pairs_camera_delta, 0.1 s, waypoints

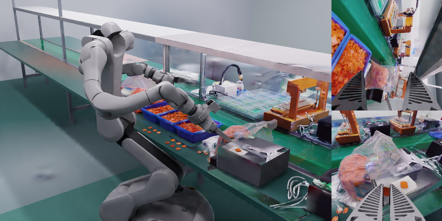R 292 132 1689, 71 55 43, 29 33 -90, 17. L 143 -106 2076, 87 44 -21, 33 -84 -43, 119. Camera 869, 0 -94 -34

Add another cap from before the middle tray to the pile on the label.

R: position x=+40 y=+11 z=-41 rotation rx=-0.1 ry=+0.8 rz=-0.9 grip=-2
